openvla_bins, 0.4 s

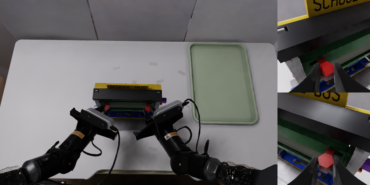R 33 58 781, -41 -57 71, 89 -41 18, 17. L -108 57 780, 44 -55 71, 87 46 -19, 17. Camera 929, 1 -37 -93

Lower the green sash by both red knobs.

133 129 128 127 129 130 0 123 128 128 128 127 127 0
